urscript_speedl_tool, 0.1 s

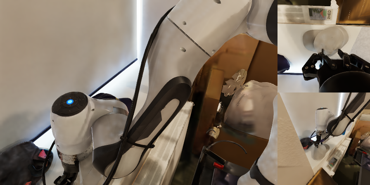R -198 555 315, -18 98 10, -46 1 -89, 64. Camera 670, 0 57 82, 100 0 0

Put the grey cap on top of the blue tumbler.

speedl(in_tool([0.000, 0.003, 0.016, 0.00, 0.00, 0.00]), a=5)
rq_move(69)
